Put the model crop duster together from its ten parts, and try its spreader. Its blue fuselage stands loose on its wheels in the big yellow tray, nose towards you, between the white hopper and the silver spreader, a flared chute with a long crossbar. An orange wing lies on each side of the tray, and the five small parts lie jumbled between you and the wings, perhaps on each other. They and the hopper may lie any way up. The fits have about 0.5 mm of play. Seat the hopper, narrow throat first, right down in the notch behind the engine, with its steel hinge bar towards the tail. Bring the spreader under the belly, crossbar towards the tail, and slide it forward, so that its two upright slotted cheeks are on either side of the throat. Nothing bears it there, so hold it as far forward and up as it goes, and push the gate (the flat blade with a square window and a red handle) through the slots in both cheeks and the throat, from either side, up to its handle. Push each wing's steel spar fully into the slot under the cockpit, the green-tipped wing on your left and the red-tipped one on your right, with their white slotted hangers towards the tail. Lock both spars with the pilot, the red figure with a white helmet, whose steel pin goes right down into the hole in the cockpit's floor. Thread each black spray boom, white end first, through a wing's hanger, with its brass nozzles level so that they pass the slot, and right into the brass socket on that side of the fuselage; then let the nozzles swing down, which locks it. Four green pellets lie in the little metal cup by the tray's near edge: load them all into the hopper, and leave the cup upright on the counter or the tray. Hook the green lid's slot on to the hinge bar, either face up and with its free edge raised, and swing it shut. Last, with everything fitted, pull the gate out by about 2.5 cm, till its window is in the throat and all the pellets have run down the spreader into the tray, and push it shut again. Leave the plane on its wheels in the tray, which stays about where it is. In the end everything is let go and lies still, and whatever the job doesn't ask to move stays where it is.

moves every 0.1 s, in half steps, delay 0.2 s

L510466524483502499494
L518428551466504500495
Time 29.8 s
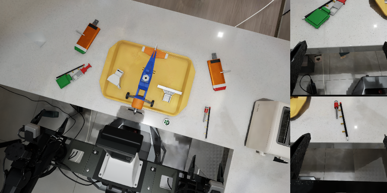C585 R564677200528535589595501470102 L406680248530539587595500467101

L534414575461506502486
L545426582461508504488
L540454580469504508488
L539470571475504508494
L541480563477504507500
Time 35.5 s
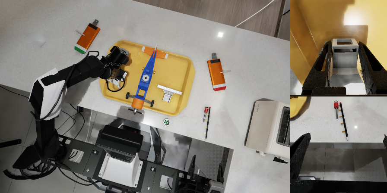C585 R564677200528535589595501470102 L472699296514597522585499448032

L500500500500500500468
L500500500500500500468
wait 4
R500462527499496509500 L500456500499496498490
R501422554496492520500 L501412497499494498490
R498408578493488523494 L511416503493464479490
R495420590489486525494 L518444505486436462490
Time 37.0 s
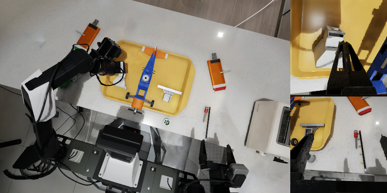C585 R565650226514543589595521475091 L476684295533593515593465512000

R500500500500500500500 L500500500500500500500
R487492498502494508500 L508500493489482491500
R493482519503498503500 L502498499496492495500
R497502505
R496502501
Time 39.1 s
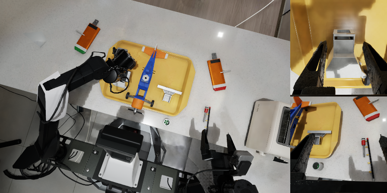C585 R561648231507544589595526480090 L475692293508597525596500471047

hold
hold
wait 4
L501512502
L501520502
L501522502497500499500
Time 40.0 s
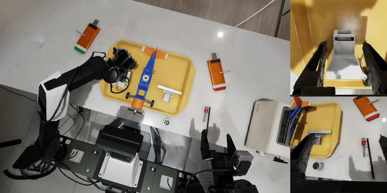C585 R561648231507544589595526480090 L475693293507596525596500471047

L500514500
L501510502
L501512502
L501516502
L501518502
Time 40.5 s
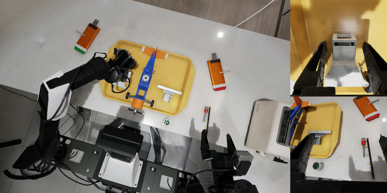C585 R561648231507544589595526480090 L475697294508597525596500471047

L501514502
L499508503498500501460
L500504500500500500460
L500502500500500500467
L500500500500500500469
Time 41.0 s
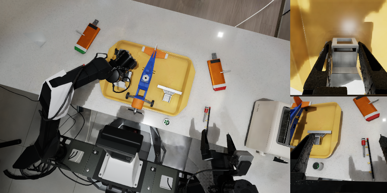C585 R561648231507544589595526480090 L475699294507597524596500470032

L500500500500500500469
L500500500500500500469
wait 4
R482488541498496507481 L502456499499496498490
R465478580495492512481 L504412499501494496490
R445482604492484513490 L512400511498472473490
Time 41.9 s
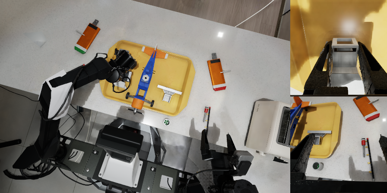C585 R561646232507544589594527479080 L474698294505597523596502471032

R442492607487486512500 L514410519496450453490
R434502603487488512500 L505434517489442453490
R425506601488488510500 L502442514485442454490
R416516594488486508500 L504460507476444457490
R411520589488486510500 L505468503470444459490
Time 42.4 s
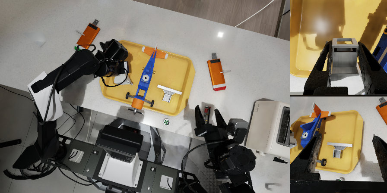C585 R546640258491548587591539488071 L478679296531593520592466518032

R407526582488488508500 L503470503469444462490
R403528577490490507500 L503468501468444464490
R393532567490488507500 L503464501463446463490
R392536562489488506500 L503462501461450464490
R389540552489488506500 L500468500458450467490
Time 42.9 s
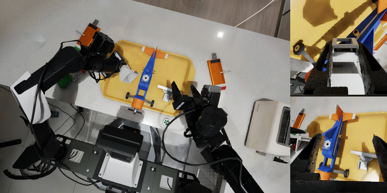C585 R528642275481552583588546492071 L480673295551585512559455567032

R385542547491488505500 L499472496454452468490
R382546538490488503500 L498494488448454475490
R379548530491490505500 L498510486443456480490
R379550522491490505500 L497512490467478489490
R380552517490488503500 L496502499495496497490
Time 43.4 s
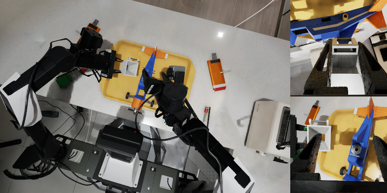C585 R503649286471555578586551496071 L481670293568574501513486598032

R421536510494492500500 L498492501
R463524503 L501490502
R491508499 L501492502
R497496499 L501492502
R497496499 L500494500
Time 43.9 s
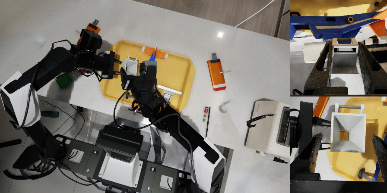C585 R488656288467558574585552497071 L480671293568573500511490599032

R497496499
R499496498
hold
hold
hold
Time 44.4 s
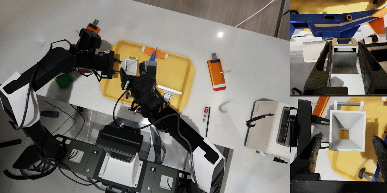C585 R487656288467558574585552498071 L480670293569573501510489599032

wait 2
R497508516503500501500
R492514528504498501500
R491518526
R493524523
R492520521
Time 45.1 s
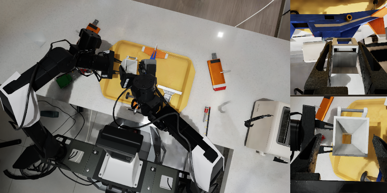C585 R486656291466556576585553499071 L480670293569573501510489599032

R493520519
R497518511
R497518509
R497516511
R496518514
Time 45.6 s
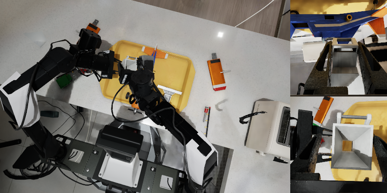C585 R485658294466555576585553499071 L480670293569573501510489599032

R496520514
R497516509
R500512506500500500460
R501508504500500500460
R501504504500498500460
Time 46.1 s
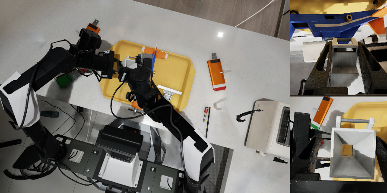C585 R484660296466555576585553499056 L480670293568573501510489599032

R499502503500498500460
R498504501500498500460
R498504501500498500460
hold
hold
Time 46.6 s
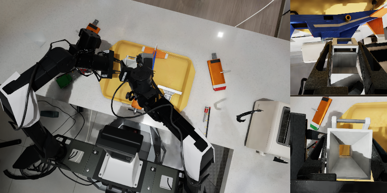C585 R485660297466555576585553499050 L480670293568573502510488599032

hold
hold
L500498500499500498514
L500500500497500499514
L468468500500500500512
R504498501 L434436504
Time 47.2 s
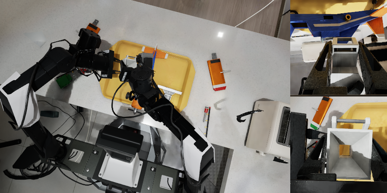C585 R484661297465556575585553500050 L481670293570572500511489599043

R504494501 L449440510504496501500
R504492501 L478468511504496499500
R504494501 L495500506
R503496501 L497508503
L495506506
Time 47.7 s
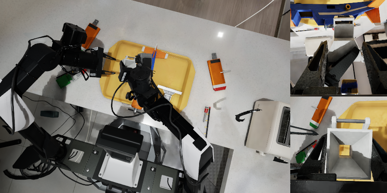C585 R484661297465556575585553500050 L473661292570572500511488599045

L495504506
L497504503
hold
hold
hold
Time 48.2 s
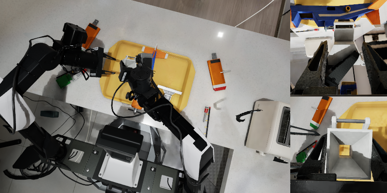C585 R485661296467557575585552499050 L472663293568574501509490599045

hold
R538478480498504492490 L463524503494484514500
R576456461493508485490 L428546504486468530500
R596436446495512483490 L410552501484462535500
R597432442496514482490 L410548501485464532500
R593460430492514475490 L410550501485464532495
R589488423488516468490 L410550501485464532495
R574522422484518463490 L412552501483464533495
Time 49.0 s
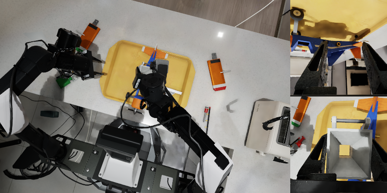C585 R505654285486566574592535486050 L453675294545589508481501598044

R560542424483518461490 L412554501483464533500
R514574445483512468490 L412554501483464533500
R476598466485508473490 L412556501483464533500
R441574492490502482490 L412556501482464531495
R423544508493496490490 L414558500482464531495
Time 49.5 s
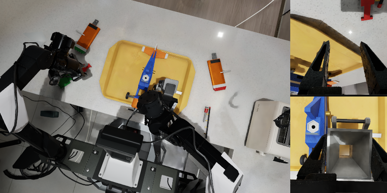C585 R516665270518574565594506467050 L431687295516599505450503587039

R414516521 L448552500488478521500
R417510524 L481544500494494508500
R436516516 L498522501
R454522508 L500508500
R480516502
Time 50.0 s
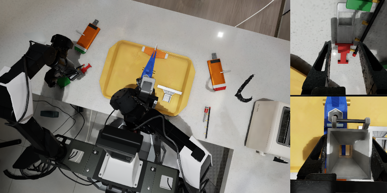C585 R500670274520575563595502468050 L420698295501600498436502577035

R490504501
hold
hold
hold
hold
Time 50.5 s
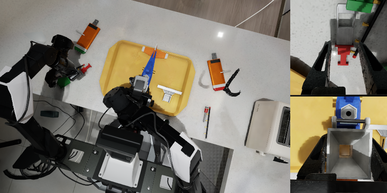C585 R497672274521575562595500468050 L420698295501600498436502577035

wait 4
R508500498 L501512502504500499500
R513498496 L501522502507502496500
R513498496 L499518498
R508498499 L499512498
R503502503 L501510502
R501504502 L500512500
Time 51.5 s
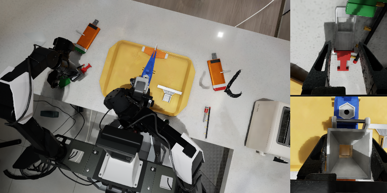C585 R498672273520575563595501469050 L420703295502600501437500578035

R501506502 L501514497
R501510502 L501516497
R501510502 L501516497
R501508502 L500510500500500500465
R503506501 L500508500498500501465
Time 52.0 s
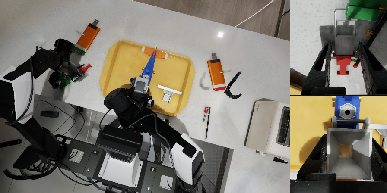C585 R498673274520575563595501468050 L420705295502600502437500578035

R503504501 L498508501498500501475
R503504501 L498508501498500501475
R503504501 L498508501498500501475
R503502501 L498508501
L500508500
L500508500
L498508501
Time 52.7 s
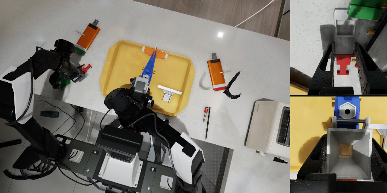C585 R498673274520575563595501468050 L420705295503600502437500578026

L500508500
L500508500
L498508501
L498508501
L500508500
L500508500
L498508501
L498508501
L500508500
R504498499498500501509 L498508501
R508496499 L498508501
R503502501 L500508500
R496506501 L500508500
R496506501 L500508500
R498504501 L498508501
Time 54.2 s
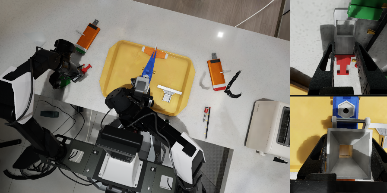C585 R498674274520576562595501468050 L420705295503600502437500578026

R500502500 L500508500
R500502500 L500508500
R501502502 L498508501
R501506502 L500508500
R503510501 L500508500
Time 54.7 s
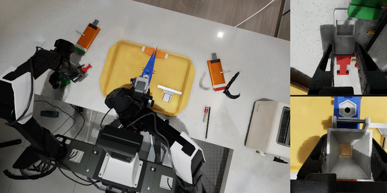C585 R498675274520576562595500469050 L420705295503600502437500578026

R502512499 L498508501
R502514499 L500508500
R500512500 L500508500
R500504500 L500508500
L500508500
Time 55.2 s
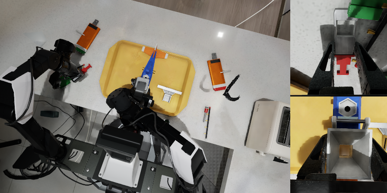C585 R498677274520576562595501468050 L420705295503600502437500578026

L498508501
L498508501
L500508500
L500508500
L498508501
L500508500
L500508500
L500508500
L498508501
L498508501
R500512500 L513504500
R500522500 L528500502
R499528498 L530478501500504500490
R499528498 L522456497500510500490
R499516498 L517430493502540499490
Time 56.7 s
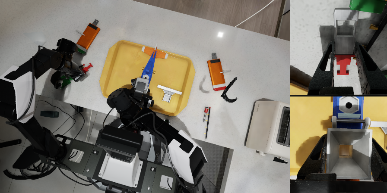C585 R498681274520576562595501468050 L423705295502600501437501578026

R499504498 L518416490503570497490
L517434488505578496490
L517460486503578497490
L515482481501578497490
L515490481501580497490
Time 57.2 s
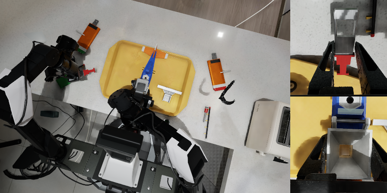C585 R498683274520576562595501468050 L426693292502600499490501600026

L512492479501580497490
L512492479501578497490
L510496480501578497490
L512502479499578498490
L512532477499578498490
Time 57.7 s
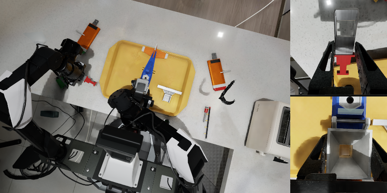C585 R498683274520576562595501468050 L429693288501600498561501579026

L511558475497578497490
L502558479496546499490
L498544488498514501490
L499518496
hold
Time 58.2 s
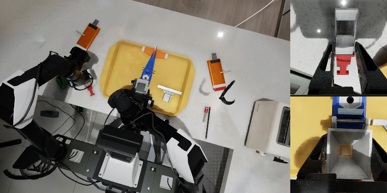C585 R498683274520576562595501468050 L431705284501600495592501540026

hold
hold
R500500500502500499514 L499500498499500498514
R500500500502500499512 L499500498499500498512
R497476499500500500506 L501480497503500501510
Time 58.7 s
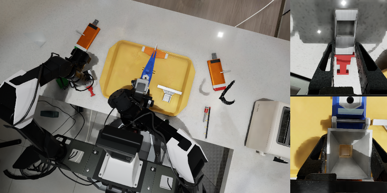C585 R498683274520576562595501468056 L431705284501600496592500539027

R496450499 L500462494505500503500
R492458502 L509460489526500509500
R492484502 L514466485547500515500
R497504499 L519476469549504516500
R497506497 L518484465547504516500
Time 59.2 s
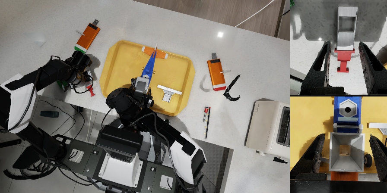C585 R498676274520576562595502468062 L431700283492599513591502541037

R497504499 L518488465545506517500
L519490467545506517500
L519490467545506517500
L518490465544506520500
L519494467544506520500
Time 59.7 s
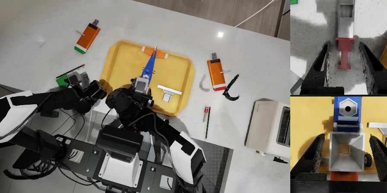C585 R498676274520576562595501468062 L433697277474580555591500542037

L520496471543508522500
L509510489524506516500
L501522508506506511500
L492508513
L493498504503496497500
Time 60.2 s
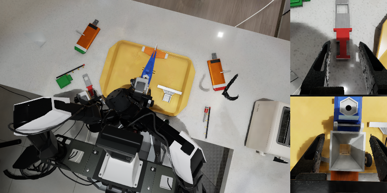C585 R498676274520576562595501469062 L436699273467557575592503538037

L499496503
L501496502
L501494502
L501494502
L501496502
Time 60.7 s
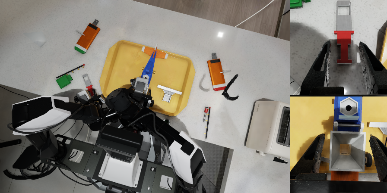C585 R498676274520576562595501468062 L435699274466556576592502540037

hold
hold
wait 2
R499484490 L498510507499500498500
R498468482 L494520514499502496500
R530448507498488507500 L487530519
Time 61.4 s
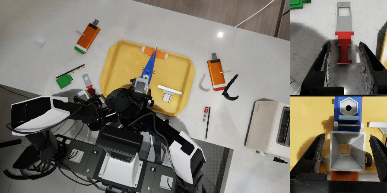C585 R498676273521576562595500468062 L436699275467556576592501539037

R563436539497478511500 L485534519
R599418553504480513492 L488524510
R603410547508478512492 L492512501
R598452536503456501488 L497504499
R593498529498438488492 L497504499
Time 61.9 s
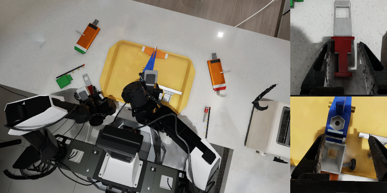C585 R509664278503578562599504491055 L434704278468556576592499539037

R595526516500434481489 L497504499
R588530508505434482492 L499504498
R588518499514434483490 L499504498
R589508495522434483494
R585512483527438485492
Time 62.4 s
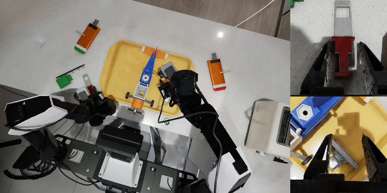C585 R526668282473578556582489555037 L434704278468556576592499540037

R579520477527442487495
R560558464512454492500
R544590459498466494500
R532606450493468498500
R529608447493468504500
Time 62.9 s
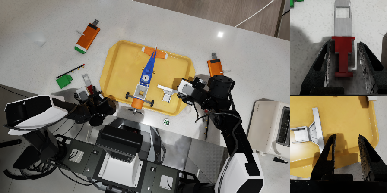C585 R540680275450572548539469587030 L434704278468556576592499540037

R515582468493484504500
R500558494492498501500
R492526502 L500502500499500503463
R494508502 L500502500499500503463
L504502499497500499477
